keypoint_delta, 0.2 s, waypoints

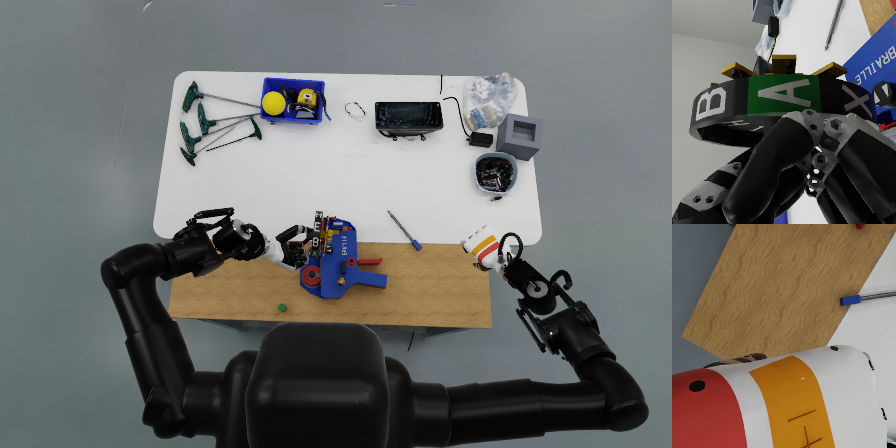R 355 1121 254, -19 98 -10, -47 0 88, 29, tips -41 126 185, -43 176 202, -46 125 145, -65 132 133, -87 137 128. L -67 1141 322, 70 31 64, -9 93 -35, 30, tips 36 106 196, 39 171 208, 41 119 149, 61 124 139, 84 127 136. Camera 1306, 0 96 29, 100 0 0

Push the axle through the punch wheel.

R500500500502499494497499504t500501500i500499500l500500500 L482521509502475511500529487t500500500i500499500m500500500
